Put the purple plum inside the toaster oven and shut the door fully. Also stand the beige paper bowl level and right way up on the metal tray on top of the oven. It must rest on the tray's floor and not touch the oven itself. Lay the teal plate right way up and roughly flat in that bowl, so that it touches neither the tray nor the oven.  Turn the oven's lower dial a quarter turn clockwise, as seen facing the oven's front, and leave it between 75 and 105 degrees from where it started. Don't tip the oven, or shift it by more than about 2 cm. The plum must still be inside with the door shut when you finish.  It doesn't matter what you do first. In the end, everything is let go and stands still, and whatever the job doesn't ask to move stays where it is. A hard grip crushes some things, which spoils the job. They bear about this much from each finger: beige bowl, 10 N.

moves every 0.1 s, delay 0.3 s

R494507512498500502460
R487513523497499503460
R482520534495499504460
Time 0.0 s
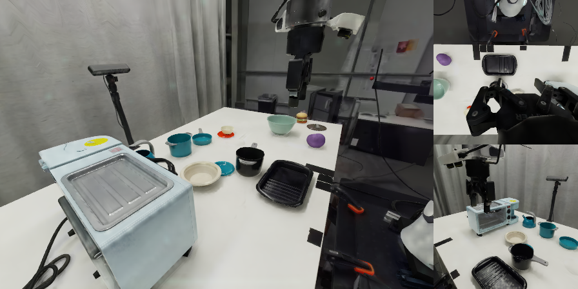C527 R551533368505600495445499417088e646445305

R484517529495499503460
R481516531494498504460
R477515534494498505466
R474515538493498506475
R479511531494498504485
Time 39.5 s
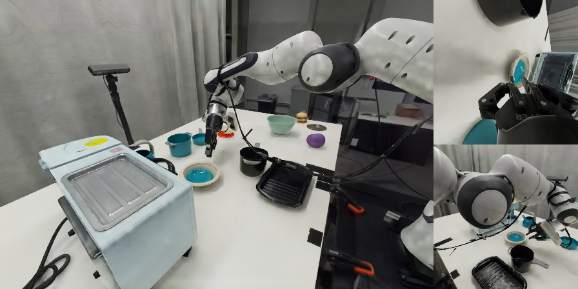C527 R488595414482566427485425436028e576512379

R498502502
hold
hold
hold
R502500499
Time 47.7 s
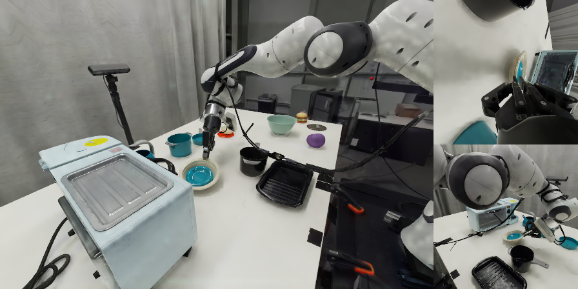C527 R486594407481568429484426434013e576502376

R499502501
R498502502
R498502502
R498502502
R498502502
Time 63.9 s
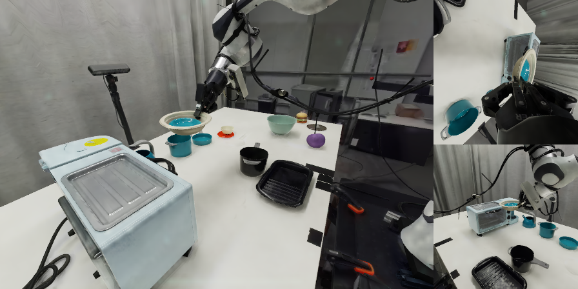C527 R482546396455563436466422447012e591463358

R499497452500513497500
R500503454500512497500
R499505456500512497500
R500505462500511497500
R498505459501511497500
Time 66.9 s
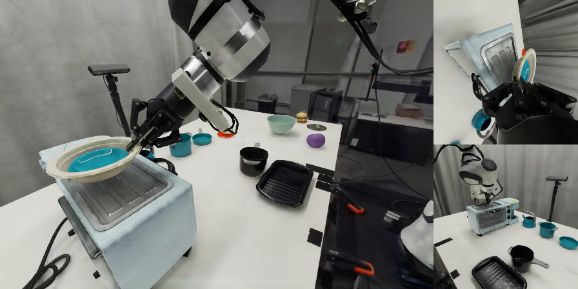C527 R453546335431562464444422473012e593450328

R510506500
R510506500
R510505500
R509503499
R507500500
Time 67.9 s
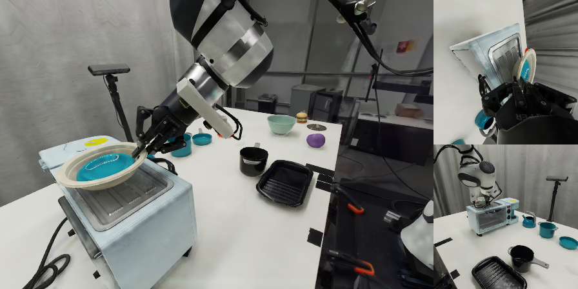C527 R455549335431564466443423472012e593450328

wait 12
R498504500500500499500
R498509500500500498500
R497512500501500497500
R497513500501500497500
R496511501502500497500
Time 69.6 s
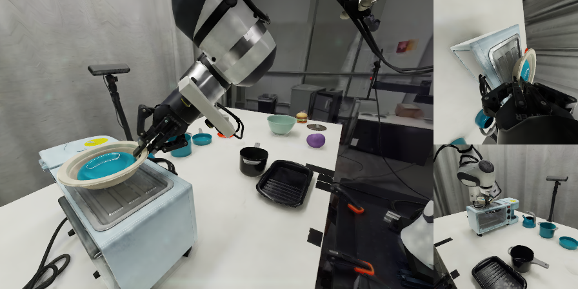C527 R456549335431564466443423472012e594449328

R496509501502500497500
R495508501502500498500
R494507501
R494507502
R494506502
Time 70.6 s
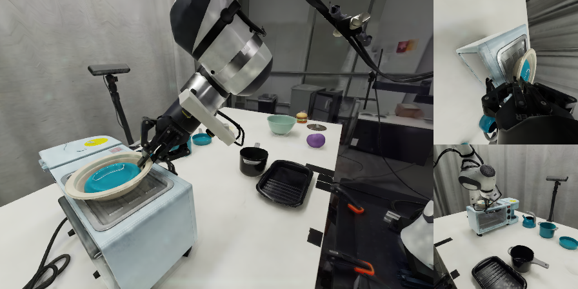C527 R457555335434566465440425472012e592451329

R493500501503500500500
R493500501
R494501501
R496501501
R498501501
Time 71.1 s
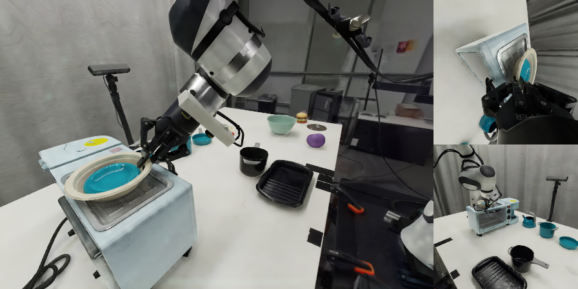C527 R457555335433567466440425472012e591451329

hold
hold
hold
hold
hold
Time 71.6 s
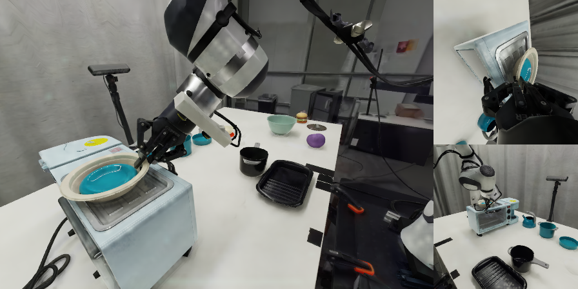C527 R455555335434567467440426470012e590452330

R501499500500500500509
R501499500500500500509
R501499500500500500506
hold
R503496501
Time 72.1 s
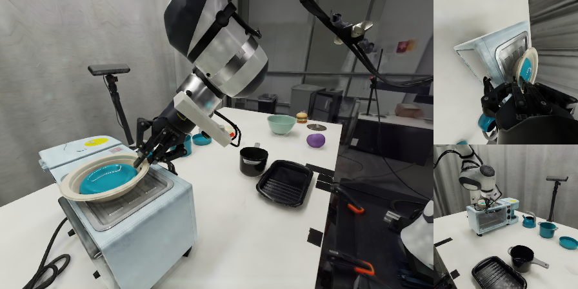C527 R455555335434567467439426471018e590452330

R506493502
R510490504
R513487504
R520482506500499500506
R528479506499499500506
R532480510501495496500
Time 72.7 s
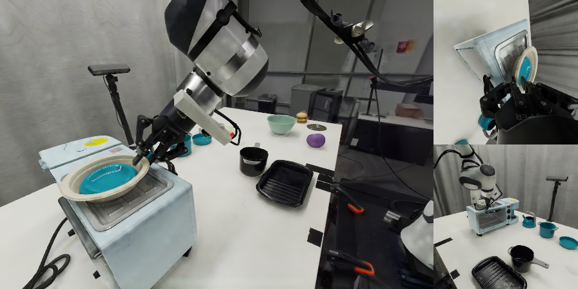C527 R455554336433567468439426471021e591451329

R534481515504492493500
R530488518506489489500
R526494519508487487500
R521499519508486486500
R516501519508485486500
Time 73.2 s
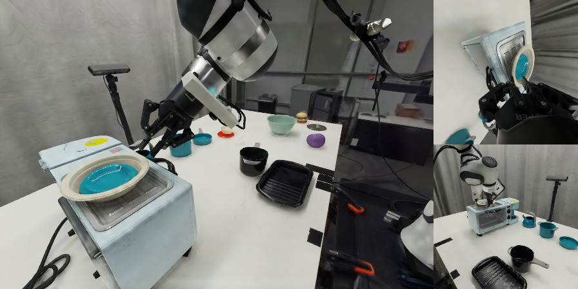C527 R459548340435569468439428467027e596449328

R511500520508485486500
R508501522508484486500
R505504522508484485500
R504506523507484485500
R501514518506487487500
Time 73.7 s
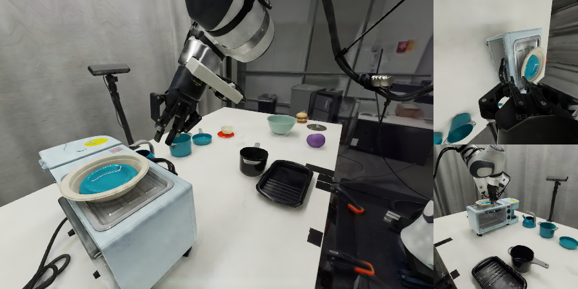C527 R466547349455584470436446445027e598448329

R498519513504489489500
R497520507502491491500
R497519501500494494500
R497516498499496496500
R498513496499497497500
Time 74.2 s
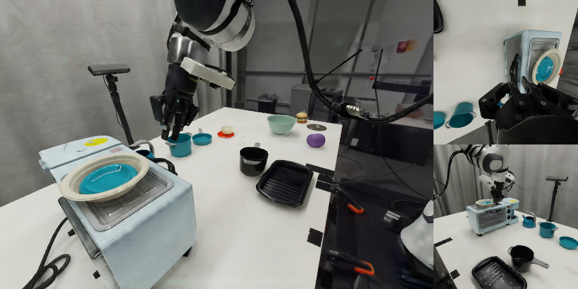C527 R468549356473593475438463430027e593451333

R498510496499498498500
R498509496
R498510497
R498509498
R498507498
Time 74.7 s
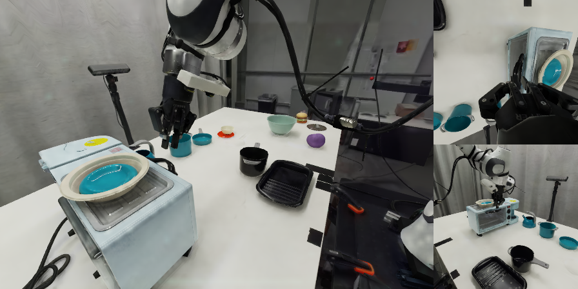C527 R467555356477594475440466428027e589454335

R498505498
R499503499
R499502499
R499502499
R499502499
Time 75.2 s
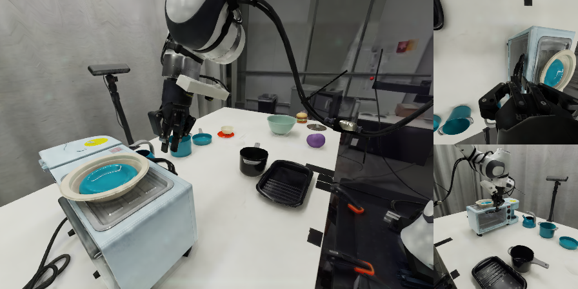C527 R467557356478594475439466428027e588454335

hold
hold
hold
hold
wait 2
R502499499
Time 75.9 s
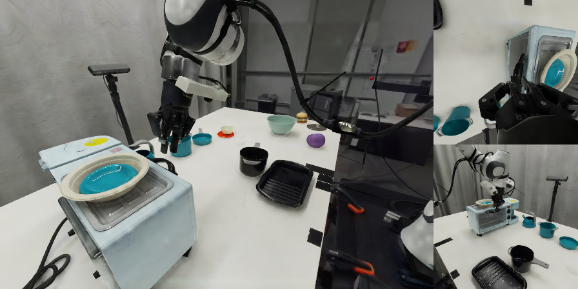C527 R466558356478594474439466428027e587455335

R502499499
R501504498
R499510497
R498513496
R497515496
R497511498
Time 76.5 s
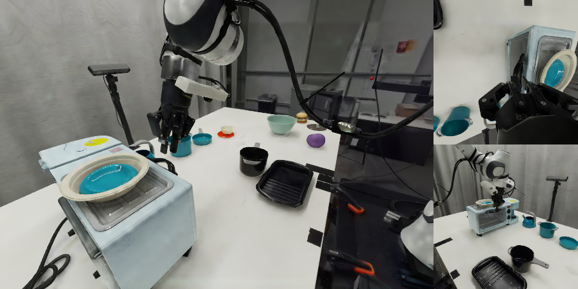C527 R466558355478594474440466428027e587455336

R495510499
R495509499
R495507499
R495508499
R495509499
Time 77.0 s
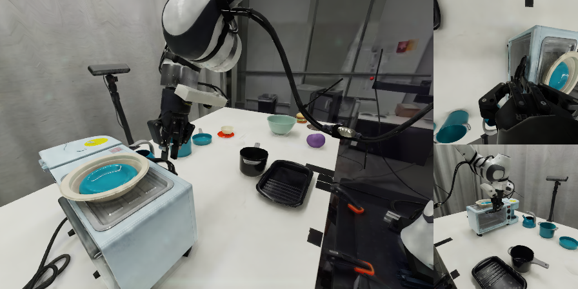C527 R467562354480594473440466428027e585456336

R495508499
R496506500501500502473
R496504500501500502473
R497502501501501502476
R497502501501501502480
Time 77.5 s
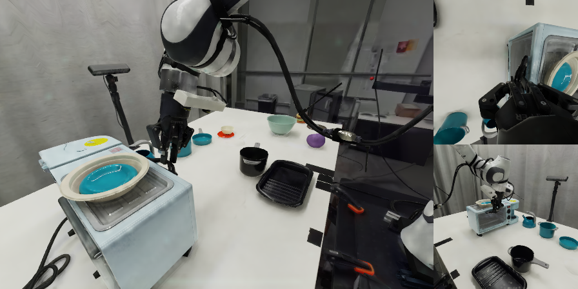C527 R466565353480594473440466428025e584457336

R497502501501501502480
R497502501501501502480
R497502501
R497502501
R497502501
R497502501
R497502501
R497502501
R497502501
R497502501
R497502501
R497502501
R497502501
R497502501
R503504508498501504490
R508507514495501507490
R513511520492501509490
R517514525491501510490
R519517527491501510490
R519520528492501510490
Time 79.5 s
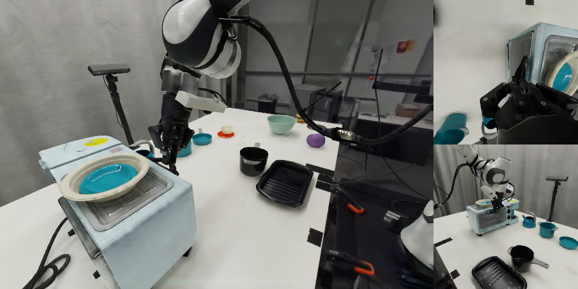C527 R466565354478593471441463428020e584457337

R519522526493500510490
R518523524493500510490
R516524521493500510490
R515525520492500509490
R513525517492500509490
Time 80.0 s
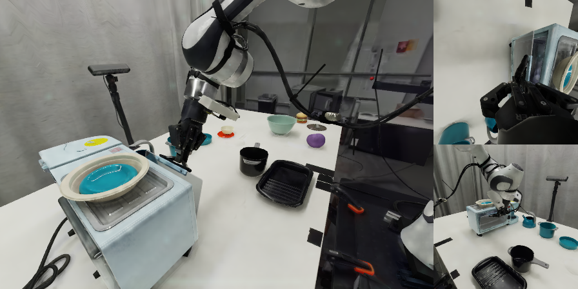C527 R473570362469586459444449435019e587457343

R510522513493500508490
R507518508493500508490
R503510503495499506490
R501506500496499505490
R500503499496500505490
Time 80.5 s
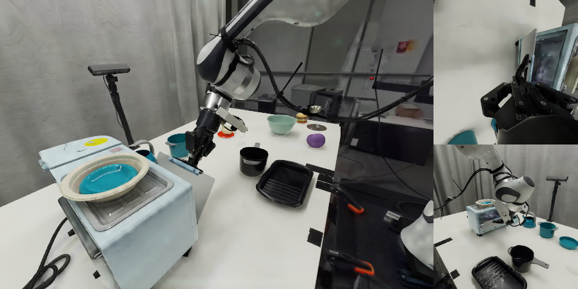C527 R478579370461579452449438440016e587460350

R500503499495500505490
R500504499495500505490
R501505500495500505490
R501505500495500505490
R500502499495500504490
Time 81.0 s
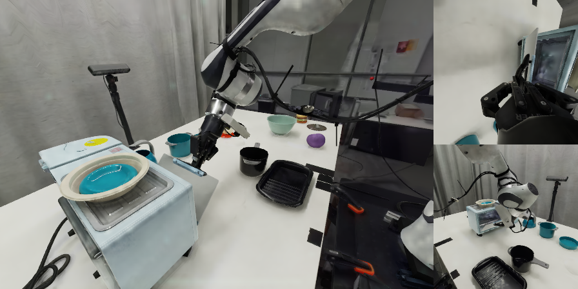C527 R480583372458575449451434442016e587462353

R499499498496500504490
R498496497496499503490
R497494496497499503490
R497494496497499503490
R497494496497499503490
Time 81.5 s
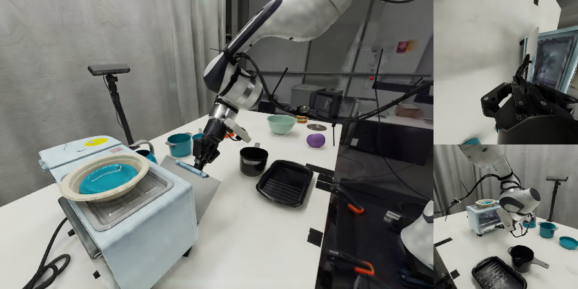C527 R481586373457573448453432444015e587464356

R497494496497499503490
R497493495497499502490
R497492495
R497492495
R497493495
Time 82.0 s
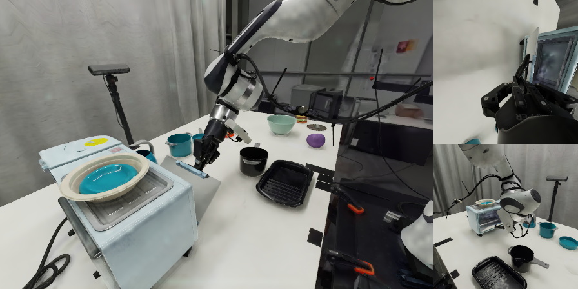C527 R481586373456572447454431445015e587464356

R497494496
R498496496
R498497497
R498497497
R498497497
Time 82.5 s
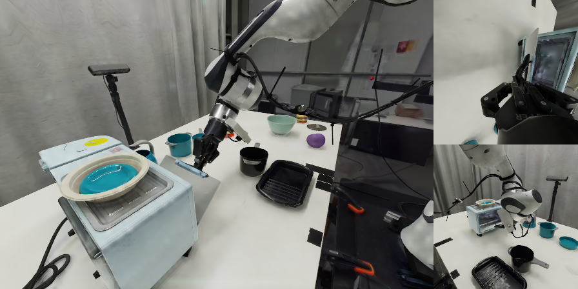C527 R481585373456571445455429445016e587464357

R498497497500501500514
R498498497500501500511
R498498497500501500511
R502502501
R503504502
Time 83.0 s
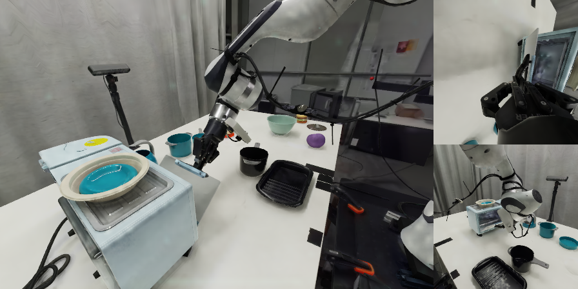C527 R480585372455570445456429446019e587464357

R503504502
R504505503
R504505503
R504505503
R504505503
R504505503
R509498509
R514490515
R515480517503502497500
R517470519504502496500
R510462510507501494500
R504461496509501490500
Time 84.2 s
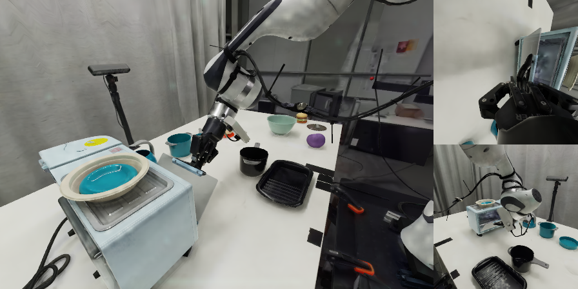C527 R479583371455569444457428446027e588464356

R496472482512500487500
R490482473514501486500
R489507475515501486500
R490529482514502488500
R498534495511502490500
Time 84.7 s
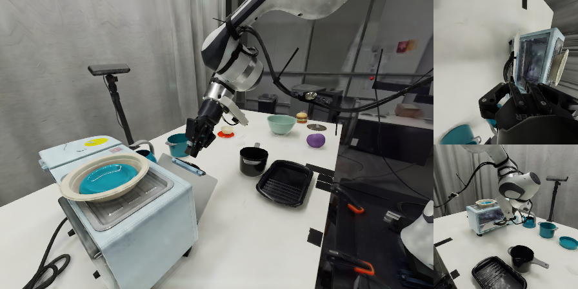C527 R477569370458575449453434441027e590458350

R506542508508503492500
R510545518507503494500
R514547524505502495500
R515547524505502496500
R513537521504501497500
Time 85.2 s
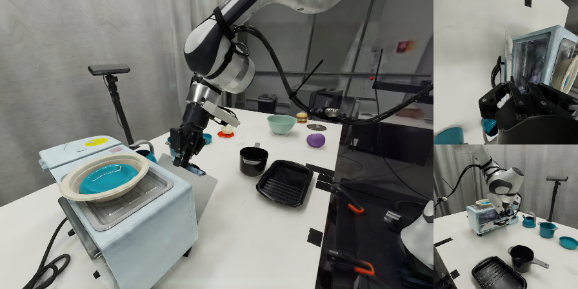C527 R472573360466584457448445435027e587458344

R512533519504500498500
R512529517504500498500
R511527517504500499500
R510523515504500499500
R510522514503500499500
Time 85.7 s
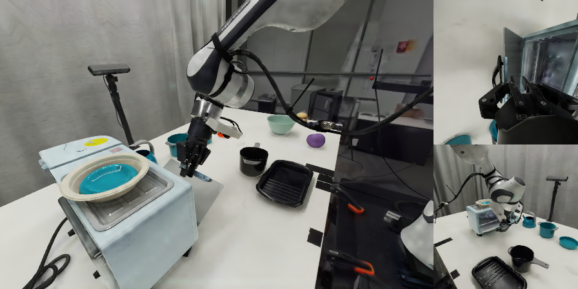C527 R474584364467585459445447435027e583462348

R509520513503500499500
R509519513503500499500
R509519513503500499500
R509520513503500499500
R508520513503501499500
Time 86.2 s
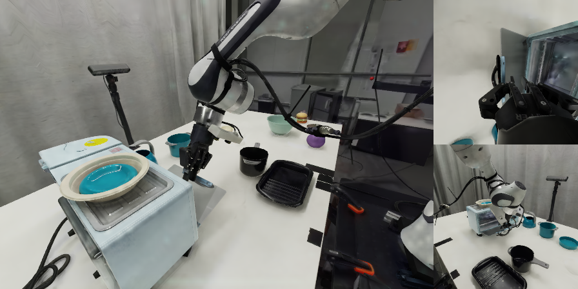C527 R476589365468585459445448434027e582464349

R508517513
R507514512
R507511511
R506510511
R506509511
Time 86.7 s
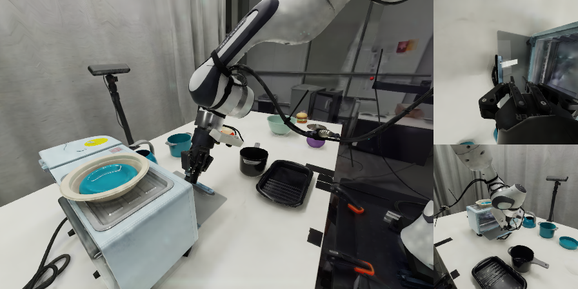C527 R476592366468586460445448434027e581465350

R506509509
R505507506
R504504502
R502501500
hold
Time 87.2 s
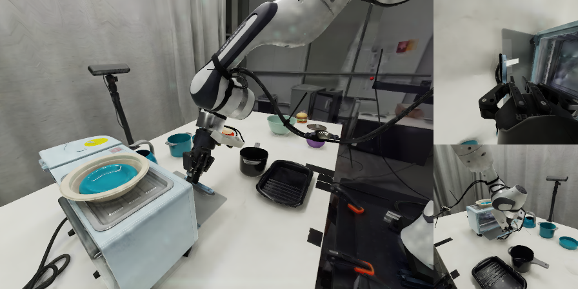C527 R477594369468586461444449434027e581465351

hold
hold
hold
hold
hold
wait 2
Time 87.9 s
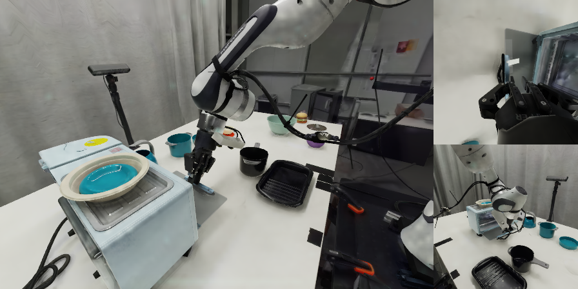C527 R478595369468587462444450433027e581466351

hold
hold
hold
hold
hold
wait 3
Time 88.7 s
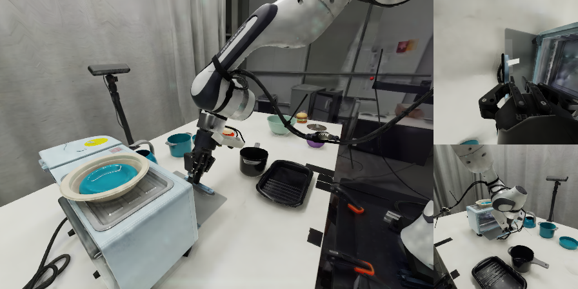C527 R478595369468587462445450433027e581465351

R505476502
R509452505
R516431508
R522419511
R536424520499498496500
R547433526500497493500
R551457530500497491540
R549477531500497490540
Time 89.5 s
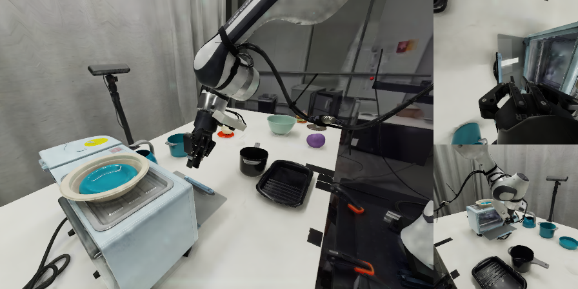C527 R480577371468587462445450433027e588458346

R546492530499496490540
R533500522498497492540
R530502522498497493540
R530501525499496493531
R533500529499495492522
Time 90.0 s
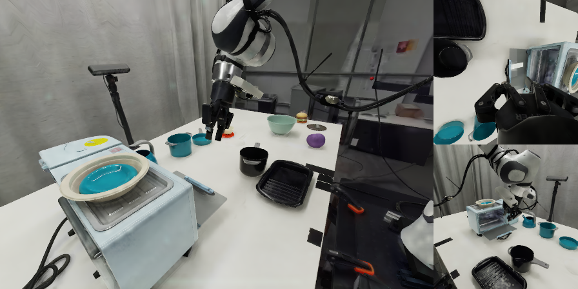C527 R497562382479590463442458430052e598451342

R526498526499496493513
R526498528499496493500
R527499529499495493500
R530501532499495492500
R523501528498495494500
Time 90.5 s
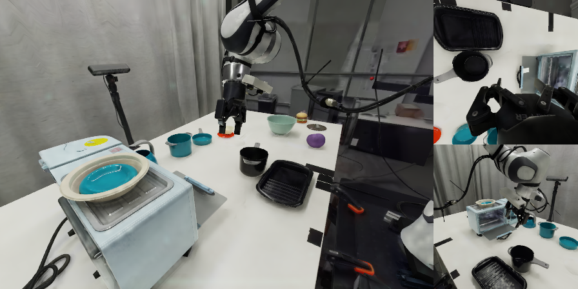C527 R510564390489592463440465429088e599451343

R524503529498495494500
R525504531498495493500
R529505534498494492500
R522504530497495494500
R523504531497494494500
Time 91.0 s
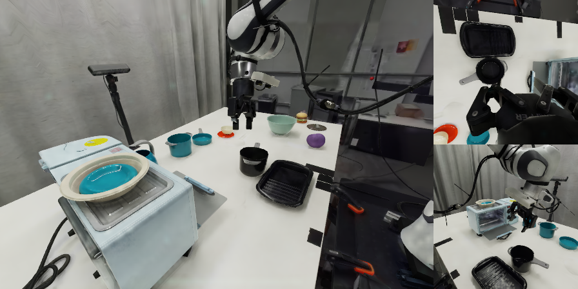C527 R523564399500593464438472427088e600452345

R525504533498494493500
R530505535498494492500
R523504530498495494500
R524504531497495494500
R526504532497494493500
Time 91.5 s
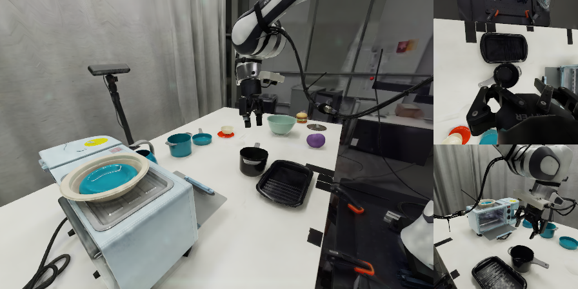C527 R535565408511593465438479424088e600453349

R530505535497494492500
R523505531497494494500
R524505532497495494500
R526505533498494493500
R530505536498494492500
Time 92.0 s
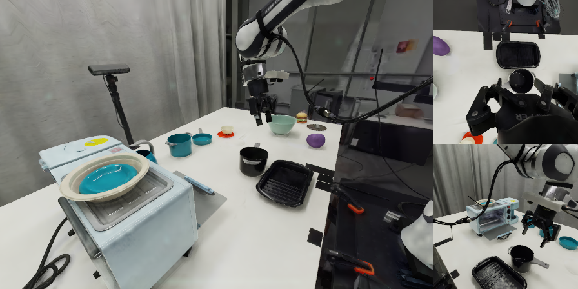C527 R547565418522592466439486422088e599455353

R523505530497495494500
R524505531497495493500
R526505533497495493500
R531505536497494492500
R524505531497495494500
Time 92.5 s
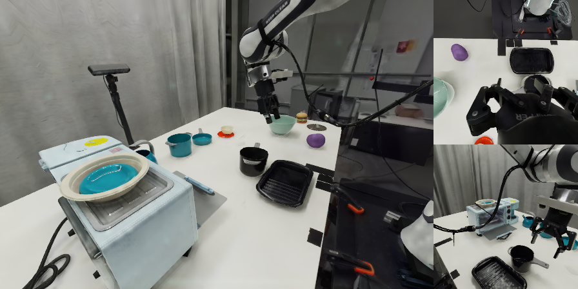C527 R559566427532589468441492420088e599458357

R525506531497495493500
R527506533497495493500
R531506535497495492500
R524506531497495494500
R525506532497495493500
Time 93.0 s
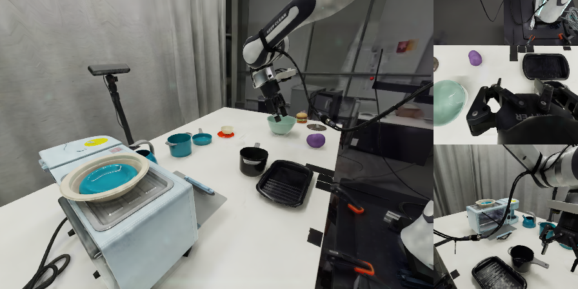C527 R571567436542586470443499418088e598461361

R527506533497495492500
R531506535497495491500
R525506530496496493500
R526507531496496493500
R528507533497495493500
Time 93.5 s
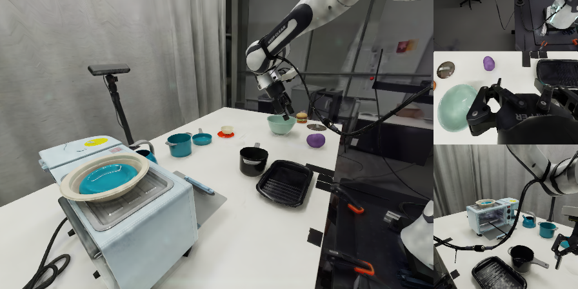C527 R583568446552581473447506415088e597465365

R531507536497495492500
R525507531497496494500
R525516527496496494500
R526524523496496495500
R528530522496496495500
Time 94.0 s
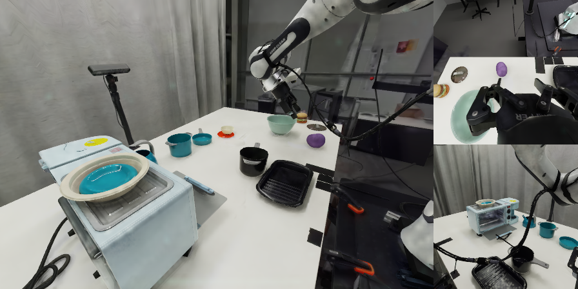C527 R596568455561576475451511414088e596470370

R521528520497497497500
R516530516498497498500
R510529512498497500500
R506528509498497501500
R505526506498498501500
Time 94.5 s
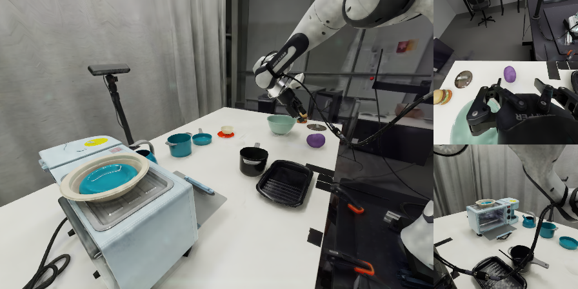C527 R607575460567570475453514413088e596475375

R506523504498498501500
R505521503
R505519503
R504518503
R504517503
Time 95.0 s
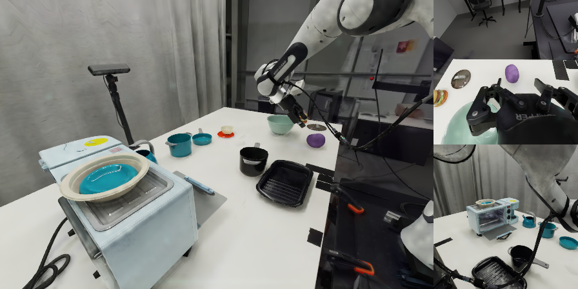C527 R609582461567570476454514412088e596478377

R504518503
R503516504
R502513504
R501511504
R501509504
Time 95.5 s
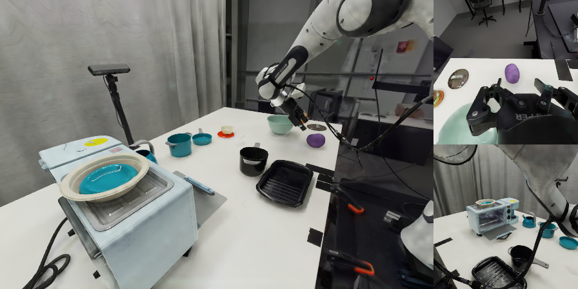C527 R611585461567570476455513412088e596478377

R501509504
R500509504
R500508504
R500506503
R499503503
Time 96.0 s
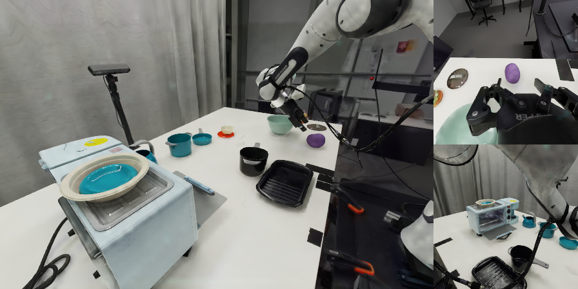C527 R611586461567570476455513412088e596479378

R499500503
R498499503
R498498503
R499499502
hold
